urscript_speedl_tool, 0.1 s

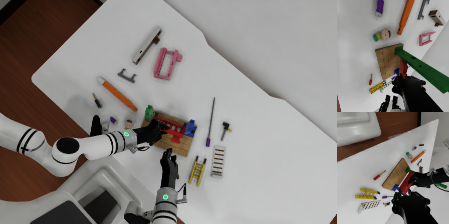R 10 719 -48, 9 73 67, -40 -59 70, 29. L -11 745 35, 67 71 20, 29 -50 81, 14. Camera 843, 0 99 13, 100 0 0

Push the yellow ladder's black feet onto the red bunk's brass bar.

speedl(in_tool([0.031, -0.056, -0.012, 0.01, 0.12, 0.69]), a=5) # right
rq_move(133) # right
speedl(in_tool([0.000, 0.000, 0.000, 0.00, 0.00, 0.00]), a=5) # left
rq_move(255) # left
